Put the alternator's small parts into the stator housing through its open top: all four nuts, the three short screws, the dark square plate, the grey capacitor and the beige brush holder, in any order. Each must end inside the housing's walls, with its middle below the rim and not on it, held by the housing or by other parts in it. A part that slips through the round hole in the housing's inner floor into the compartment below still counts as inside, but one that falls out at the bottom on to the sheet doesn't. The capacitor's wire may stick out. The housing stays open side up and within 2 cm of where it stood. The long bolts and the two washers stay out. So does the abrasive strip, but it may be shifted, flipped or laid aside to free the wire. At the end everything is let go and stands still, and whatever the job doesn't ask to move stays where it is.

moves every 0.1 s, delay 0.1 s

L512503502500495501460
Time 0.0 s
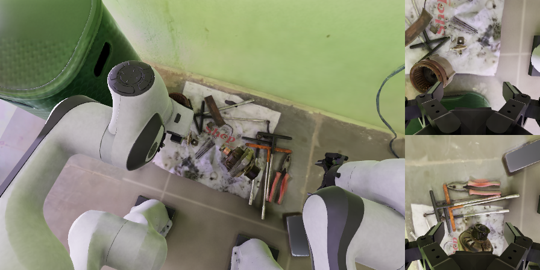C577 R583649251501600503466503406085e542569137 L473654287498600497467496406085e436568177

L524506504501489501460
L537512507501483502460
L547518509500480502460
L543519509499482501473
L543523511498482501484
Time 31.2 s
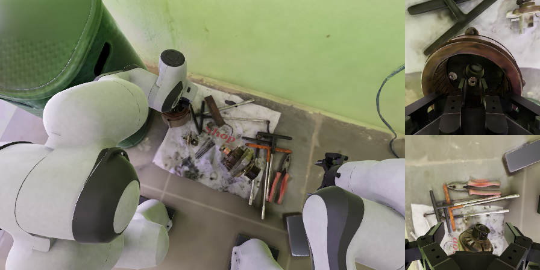C577 R583649251501600503466503406085e542569137 L468709328485599492467487406021e452569248

L496502508503500503500
L498502506
L501501503
L502500501
hold
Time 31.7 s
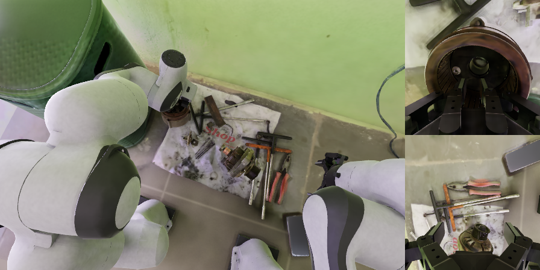C577 R583649251501600503466503406085e542569137 L466710330482598495467489406021e453570249

hold
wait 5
L500487499
L499474499
L503460497500495499500
L505449492499490498500
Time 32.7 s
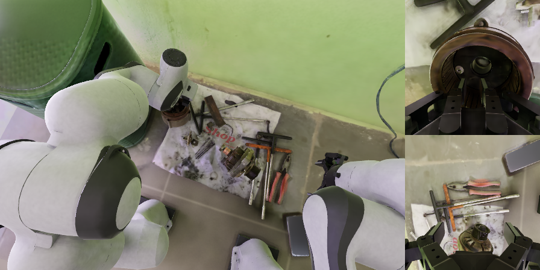C577 R583649251501600503466503406085e542569137 L466708332482598496467490406021e453569248

L519452483499482497500
L533460474500478496500
L544474468500475495500
L550485463499474494500
L536493467498481495500
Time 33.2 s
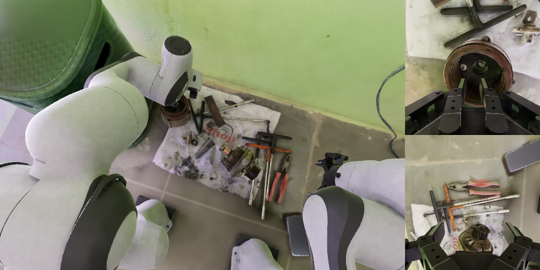C577 R583649251501600503466503406085e542569137 L474695330484599495489494401021e454566240

L533497467498481495500
L533498467499479495500
L525497471499483496500
L531498470500482495500
L535500469501479495500
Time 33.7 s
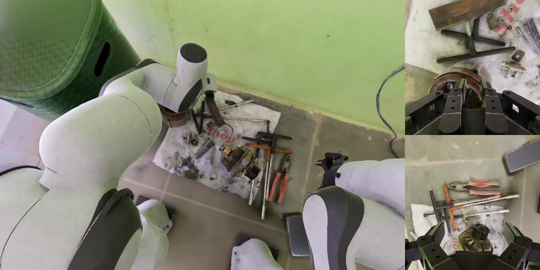C577 R583649251501600503466503406085e542569137 L487695323488599493513494401021e456565237

L528499473501484495500
L531502471501482495500
L534505470501479495500
L526503475501483495500
L529507473501482495500
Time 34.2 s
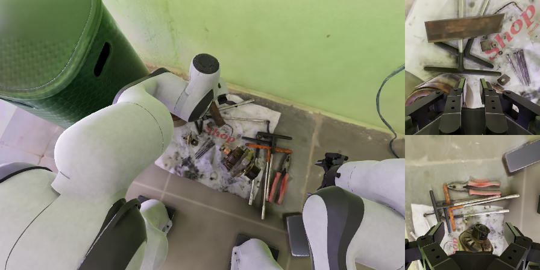C577 R583649251501600503466503406085e542569137 L498698316492599493535497406021e458565236

L532511473501479495500
L525509477501483496500
L528515476501482496500
L531520476501479496500
L524518481500484496500
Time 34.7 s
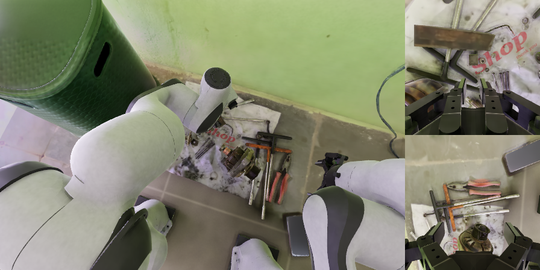C577 R583649251501600503466503406085e542569137 L508701310495600496555500416021e460565236

L525526481500482496500
L524531482500480497500
L518526485500484497500
L513529488500485498500
L508529492501486499500
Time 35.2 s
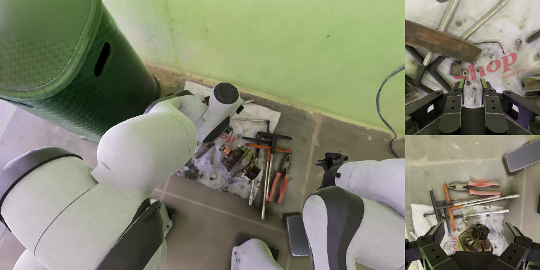C577 R583649251501600503466503406085e542569137 L517709305499600497572499431021e464567240

L504528495502486500500
L502522495501490500500
L500520496500494500500
L499516497500497500500
L499514499
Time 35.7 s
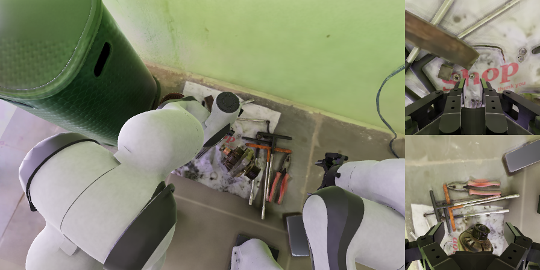C577 R583649251501600503466503406085e542569137 L519718303500600498581499441021e468571245

L499513500
L500512499
L500512500
L500512500
L501511500
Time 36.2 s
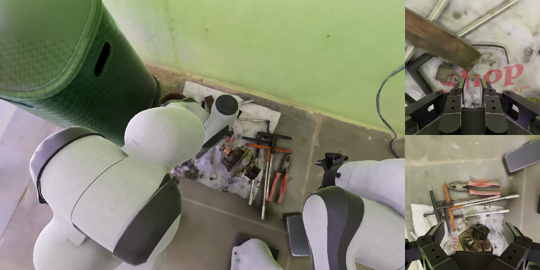C577 R583649251501600503466503406085e542569137 L519722303500600499582500442021e469572248

L501509500
L501506501
L501504501
L501502502
L502502502
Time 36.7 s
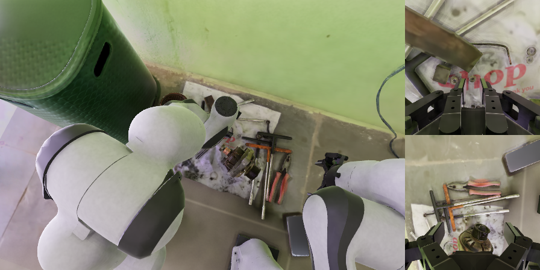C577 R583649251501600503466503406085e542569137 L518724302500600499582499442021e470573249

L502502502
L501502501
L501502501
hold
hold
hold
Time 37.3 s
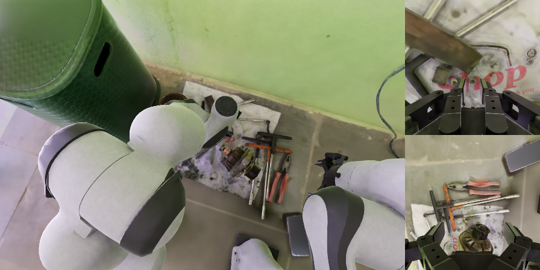C577 R583649251501600503466503406085e542569137 L519724303500600499582499442021e470574250

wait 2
L500502500
L501505500
L501507501
L501508501
L501508501
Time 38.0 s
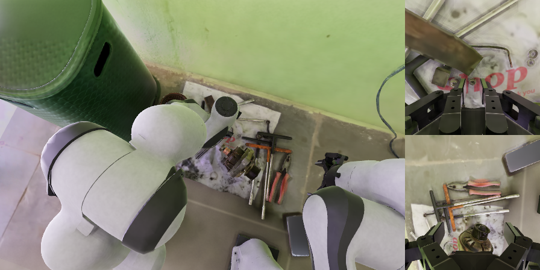C577 R583649251501600503466503406085e542569137 L519725303500600499582500442021e471574250

L501507501
L501505501
L501504500
L500503500
L500502500
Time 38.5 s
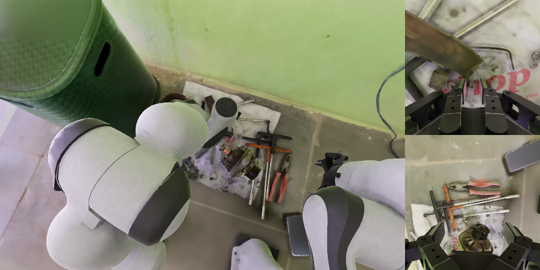C577 R583649251501600503466503406085e542569137 L519728303500600499582499442021e472576252

hold
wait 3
L500501500500500500479
L500500500500500500479
L500500500500500500481
L498498500500499500491
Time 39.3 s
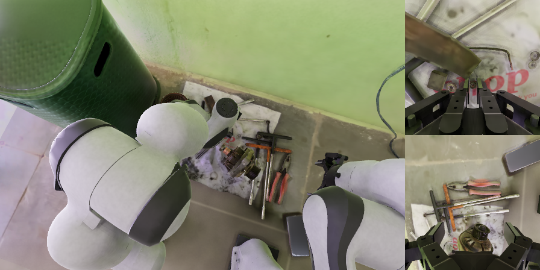C577 R583649251501600503466503406085e542569137 L520728303500600499582499442010e472576252

L498498500500499500490
L499498500500500500490
L499494499
L499489499
L499478499
L499468499
L498460497
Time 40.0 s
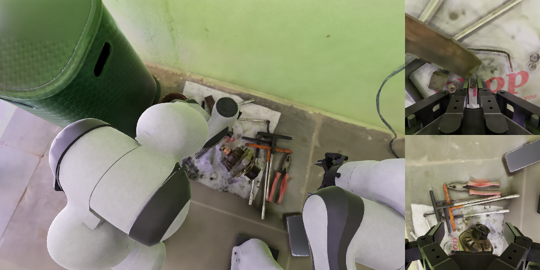C577 R583649251501600503466503406085e542569137 L520727304500600500582500443010e471575251

L496454495
L495462493
L494473491
L493483489497500499490
L492491487496500499490
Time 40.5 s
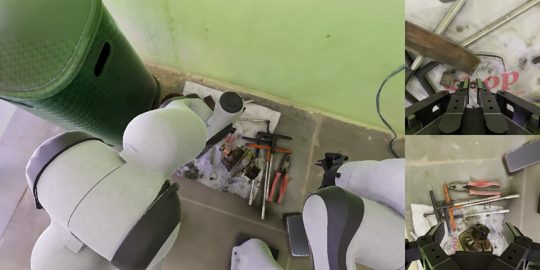C577 R583649251501600503466503406085e542569137 L521717306499600502582502442010e469571246

L492493487496500499490
L493492487496500499490
L493491490
L495491493
L497493496
